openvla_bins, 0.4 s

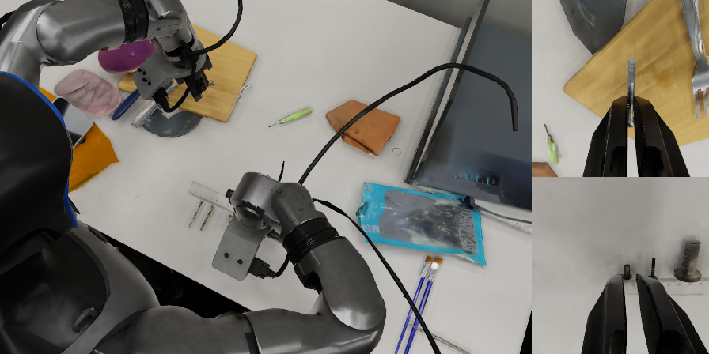R -11 83 743, 0 36 93, -90 -40 16, 10. L -110 -155 812, 12 28 95, -47 -83 30, 4. Camera 756, 0 -35 -94

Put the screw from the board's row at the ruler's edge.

128 126 124 128 128 128 28 128 128 127 128 128 128 0
